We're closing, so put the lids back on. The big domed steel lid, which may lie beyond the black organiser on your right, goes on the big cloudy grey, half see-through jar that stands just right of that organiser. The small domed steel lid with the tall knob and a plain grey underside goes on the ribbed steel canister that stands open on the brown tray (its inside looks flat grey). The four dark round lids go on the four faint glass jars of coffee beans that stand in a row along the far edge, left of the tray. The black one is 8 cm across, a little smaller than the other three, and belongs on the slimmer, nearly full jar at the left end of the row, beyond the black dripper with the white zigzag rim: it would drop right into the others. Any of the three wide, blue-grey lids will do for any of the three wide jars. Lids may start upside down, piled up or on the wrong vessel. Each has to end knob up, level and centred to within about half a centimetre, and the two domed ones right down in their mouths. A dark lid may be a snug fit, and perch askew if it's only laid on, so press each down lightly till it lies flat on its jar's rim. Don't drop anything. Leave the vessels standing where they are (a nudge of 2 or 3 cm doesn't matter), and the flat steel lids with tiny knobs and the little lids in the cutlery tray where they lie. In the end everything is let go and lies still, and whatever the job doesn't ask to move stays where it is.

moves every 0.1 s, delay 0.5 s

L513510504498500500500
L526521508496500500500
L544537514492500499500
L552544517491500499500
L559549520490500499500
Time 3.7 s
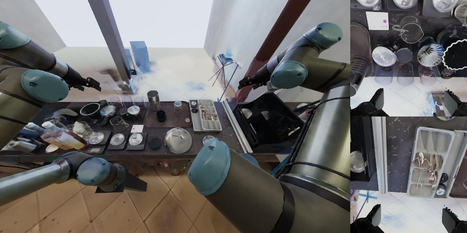C550 R607584376499588547400501495088 L383586370496587548400498496087

L559548519490500500500
L559548519490500500500
L559548519490500499500
L559549519490500499500
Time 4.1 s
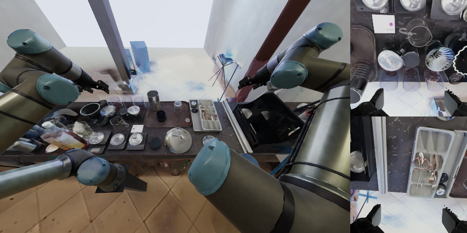C550 R607584376499588547400501495088 L393594373497590543400498496087

L559549519490500499500
L560548519490500499500
L560547520490500499500
L559547520490500499500
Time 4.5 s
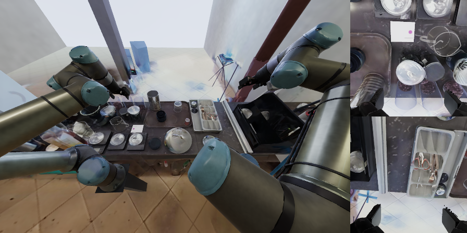C550 R607584376499588547400501495088 L415611380497595531400498497087

L560547520490501499500
L559547519491500499500
L559547519491500499500
L548539515492500500500
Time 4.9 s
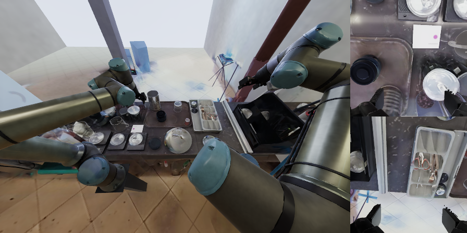C550 R607584376499588547400501495088 L436629387498598519400499497087

L539531512493501500500
L520515506497500500500
L509507503
hold
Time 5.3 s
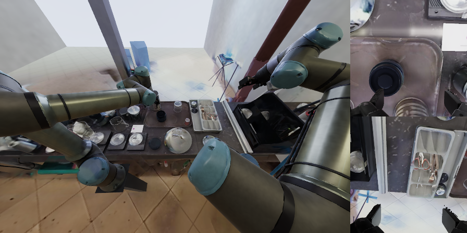C550 R607584376499588547400501495088 L457646394500600507400500497087

hold
hold
L502512501
L504525502
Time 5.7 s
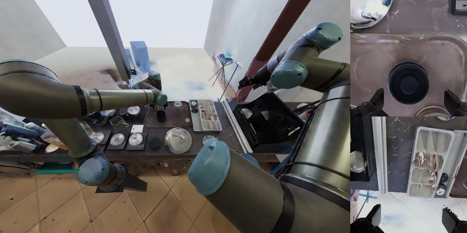C550 R607584376499588547400501495088 L469656398500600500400500497087

L505534502
L503533502
L501527501
L500523500
L500517500
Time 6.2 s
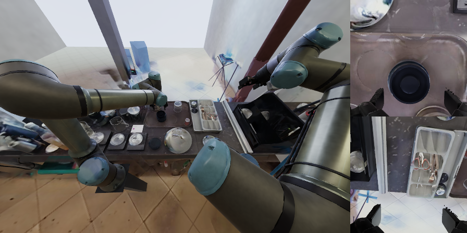C550 R607584376499588547400501495088 L470658398500600500400500497087

L500515500
L500509500
L499505499
L500502500500500500460
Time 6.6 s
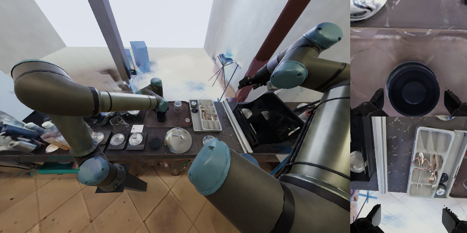C550 R607584376499588547400501495088 L471669399500600500400500497087

L500502500500500500460
L500501500500500500460
L500501500499500500460
L500501500499500500460
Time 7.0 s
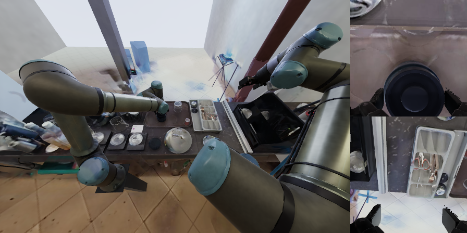C550 R607584376499588547400501495088 L471673399500600500400500497087

L500501500499500500460
hold
hold
L498481500
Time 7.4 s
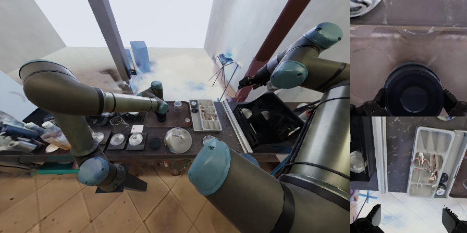C550 R607584376499588547400501495088 L471673399500600500400500497081

L497462500
L491436503
L486427504
L475423506
L469426507
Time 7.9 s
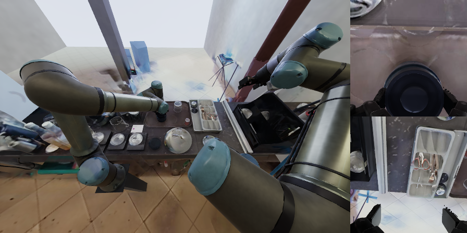C550 R607584376499588547400501495088 L471673398500600499400500497081

L453440510
L443452512
L429476513
L426490514
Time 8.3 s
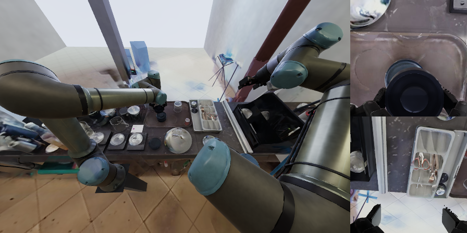C550 R607584376499588547400501495088 L467652399499600499400499497081

L422504514
L422507515
L422509515
L423510515
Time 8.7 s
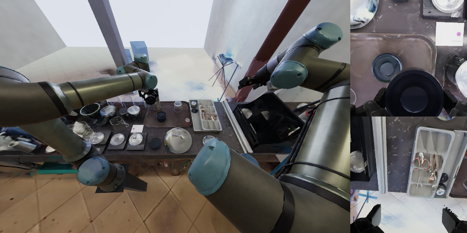C550 R607584376499588547400501495088 L450633402500600499400500497081

L423511514
L423511514
L422510515
L422510516
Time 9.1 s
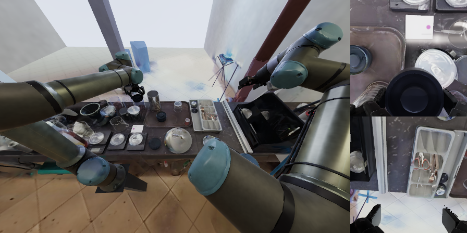C550 R607584376499588547400501495088 L422633408500600499400500497081

L423510516
L423510516
L423510515
L422511515
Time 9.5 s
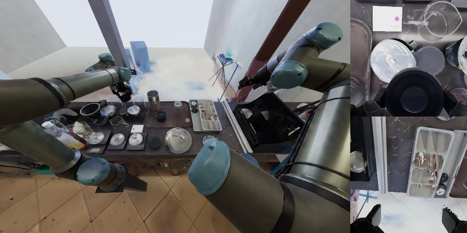C550 R607584376499588547400501495088 L394637412500600499400500497081

L423510515
L423510515
L437508512
L450507509
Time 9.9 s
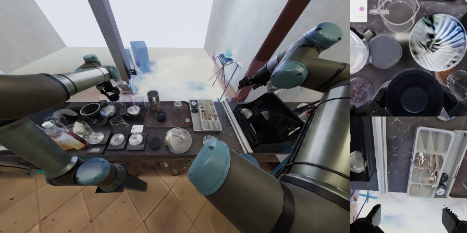C550 R607584376499588547400501495088 L366641418500600499400500497081

L474504505
L488501502
hold
hold
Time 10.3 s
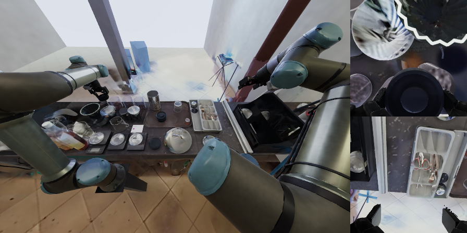C550 R607584376499588547400501495088 L339645423500600499400500497081

hold
hold
hold
hold
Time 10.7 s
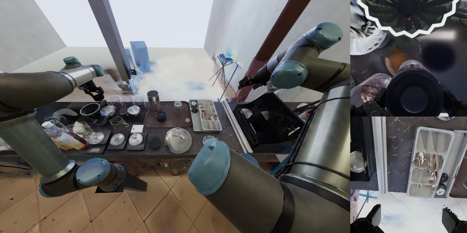C550 R607584376499588547400501495088 L329647425500600499400500497081

L498510500
L497522500
L498530499
L499528499
L500521499
L500518499
L500513499
L500510499
L500506499
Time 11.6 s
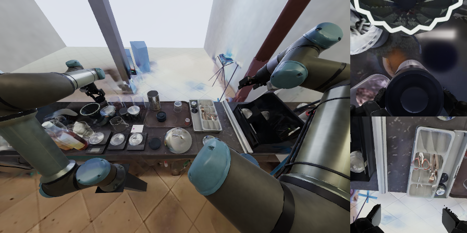C550 R607584376499588547400501495088 L329653425500600500400500497081

L500504499
L500503499
L500503500
L500502500
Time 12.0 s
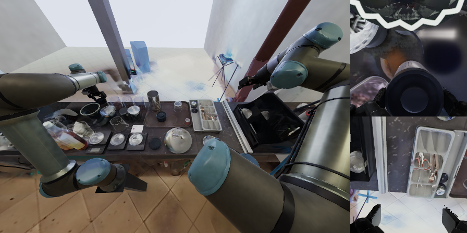C550 R607584376499588547400501495088 L329658425500600500400500497081

L500502500
L500502499
L500502499
L500502499
L500502499
L500502499
L500502499
L500502499
L500502499500500500514
L500501499500500500506
L500500499500500500506
L500498500
L499481500
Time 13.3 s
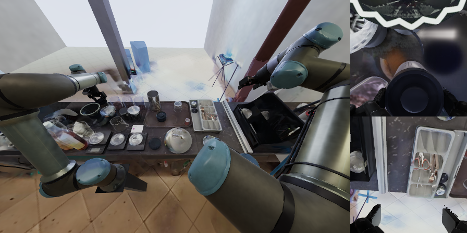C550 R607584376499588547400501495088 L329659425500600500400500497081

L499464500
L519457497
L539464493
L563476489500500500464
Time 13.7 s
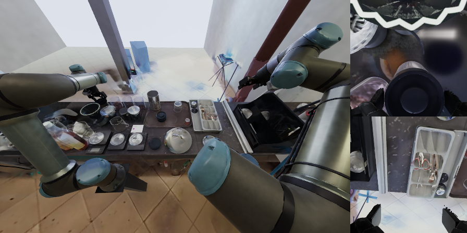C550 R607584376499588547400501495088 L329659425500600500400500497087

L571483487500500500464
L578488486500500500465
L577487487500500500482
L577488487
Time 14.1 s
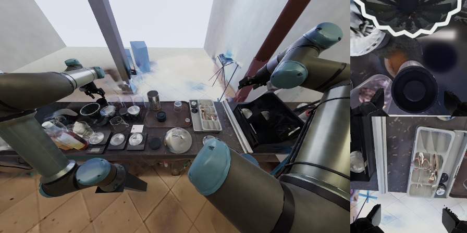C550 R607584376499588547400501495088 L332648424500600500400500497087

L577488486
L577488486
L577488486
L577489486
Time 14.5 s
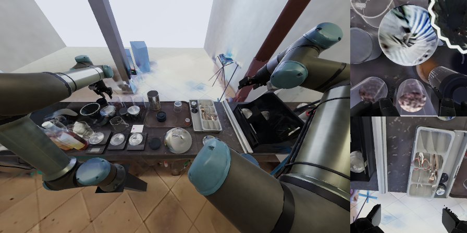C550 R607584376499588547400501495088 L358642419500600499400500497052

L577489485
L577488485
L577488485
L578489485
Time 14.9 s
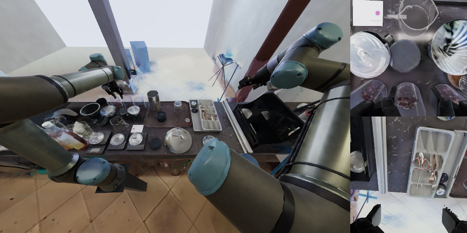C550 R607584376499588547400501495088 L385638415500600499400500497051

L578491486
L578493487
L578496486
L573514487
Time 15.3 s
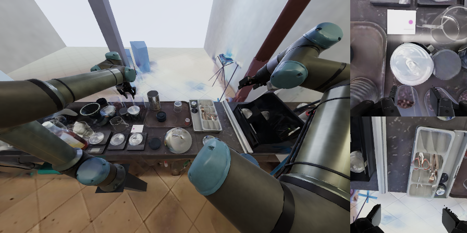C550 R607584376499588547400501495088 L413634409500600499400500497051

L568529488
L555551490
L545562491
L530562493
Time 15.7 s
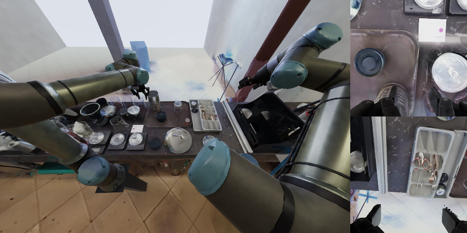C550 R607584376499588547400501495088 L441631404500600499400500497051

L523552495
L512529497
L506513499
hold
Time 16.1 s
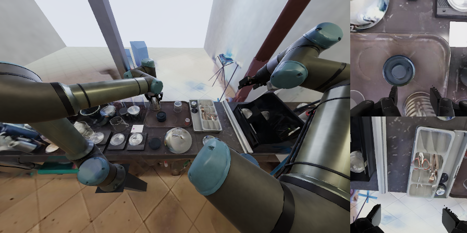C550 R607584376499588547400501495088 L464642400500600499400500497051

hold
hold
hold
L500517501
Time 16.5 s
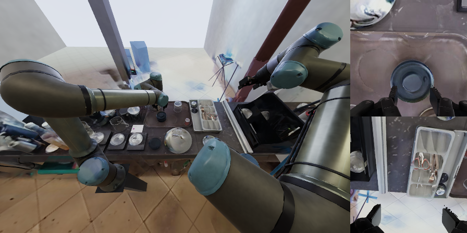C550 R607584376499588547400501495088 L471658399500600499400500497051

L499535501
L499543501
L498538500
L499527500
L498522499
L499511500
L499505500
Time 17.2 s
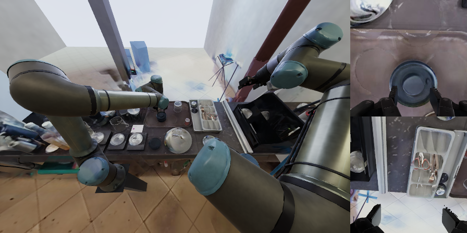C550 R607584376499588547400501495088 L471666399500600499400500497051

L499501500501500500460
L499501500501500500460
L499501500500500500460
L500500499500500500460
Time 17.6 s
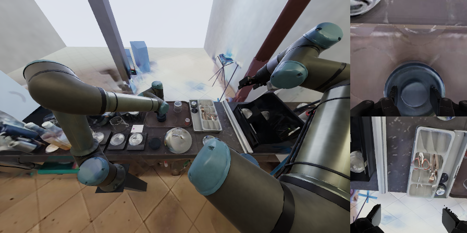C550 R607584376499588547400501495088 L471675399500600499400500497051

L500500499500500500460
L500500500500500500460
hold
L499481500
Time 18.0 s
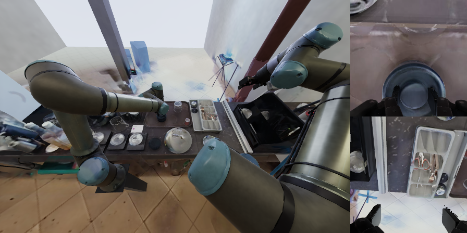C550 R607584376499588547400501495088 L471676399500600500400500497044

L498461501
L495436503
L492427505
L484422508
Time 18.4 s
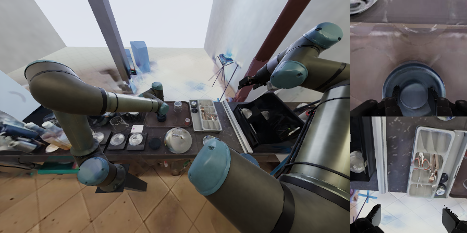C550 R607584376499588547400501495088 L471676399500600500400500497044

L478423511
L465431516
L456438520
L442459525
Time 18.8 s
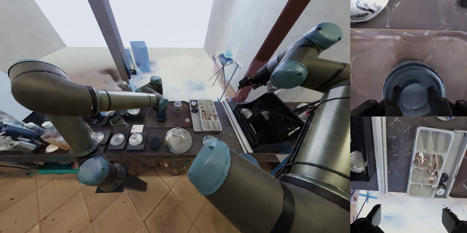C550 R607584376499588547400501495088 L470662399500600499400500497044

L434474528
L428493531
L428500532
L429509531
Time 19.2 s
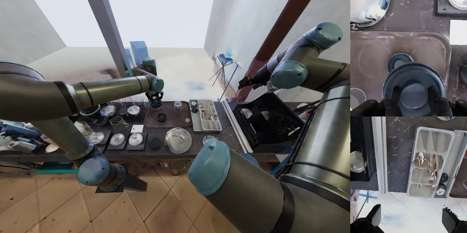C550 R607584376499588547400501495088 L461636403500600499400500497044

L429513531
L430519531
L431521531
L431523530
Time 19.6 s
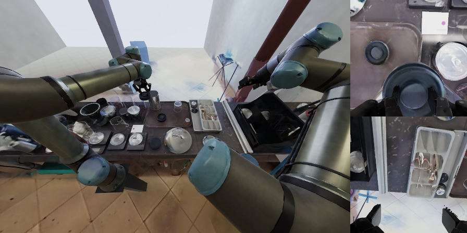C550 R607584376499588547400501495088 L437627414500600499400500497044

L431523530
L441520526
L453516521
L475508511
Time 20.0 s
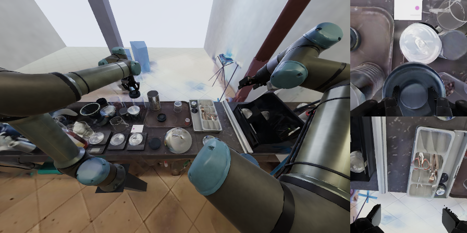C550 R607584376499588547400501495088 L412632425500600499400500497044

L489503505
hold
hold
L500511502
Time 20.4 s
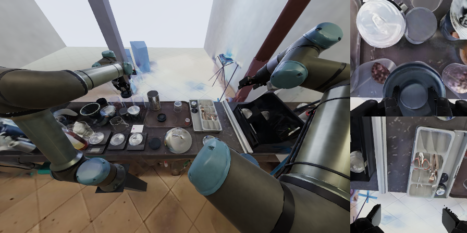C550 R607584376499588547400501495088 L389640435500600499400500497044

L499523502
L499530501
L499527500
L499520500
L499517499
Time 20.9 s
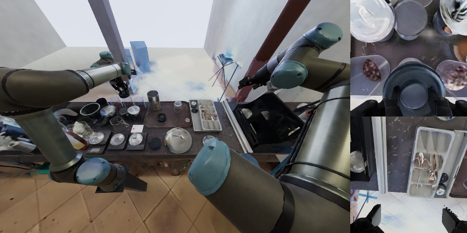C550 R607584376499588547400501495088 L384642437500600500400500497044

L499511499
L500508499
L500504499
L500503499
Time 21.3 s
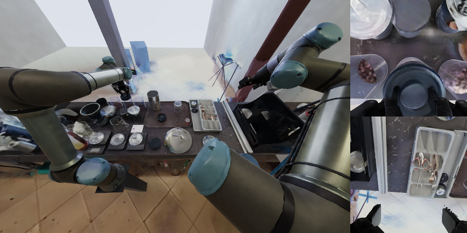C550 R607584376499588547400501495088 L384651437500600500400500497044

L500502499
hold
hold
hold
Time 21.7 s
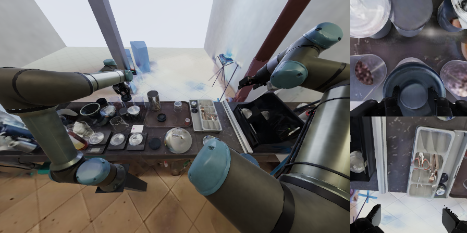C550 R607584376499588547400501495088 L384654437500600500400500497044

L500501499500500500514
L500500499500500500507
L500500499500500500507
L500498500
L502481499
L504465498
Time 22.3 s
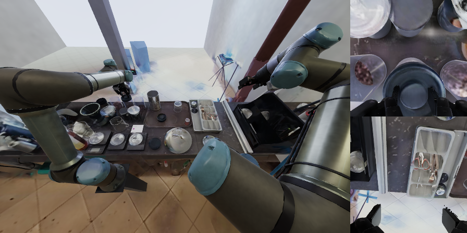C550 R607584376499588547400501495088 L384654437500600500400500497044

L523458491
L539464484
L559471475
L564473472
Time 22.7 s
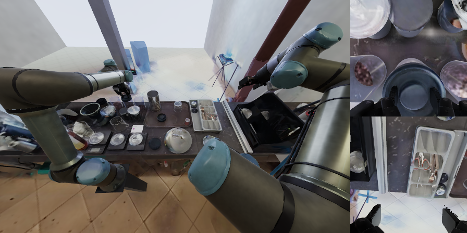C550 R607584376499588547400501495088 L384654437500600499400500497050

L570476469
L569476469
L571481468
L571485469
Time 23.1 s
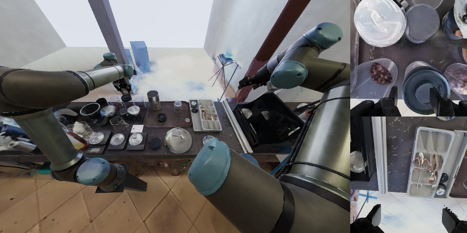C550 R607584376499588547400501495088 L393642433500600500400500497050

L572493468
L572496468
L572502468
L572505469
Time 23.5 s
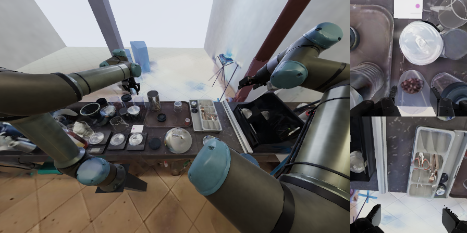C550 R607584376499588547400501495088 L418633422500600500400500497050

L562526473
L553543476
L535564484
L526571489
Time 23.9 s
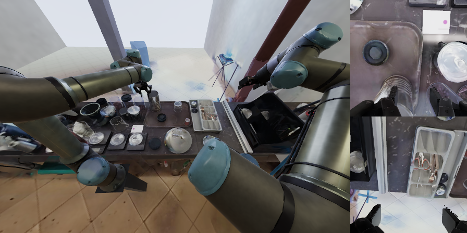C550 R607584376499588547400501495088 L444631411500600500400500497050

L514566494
L510556495
L504530498
L501513499
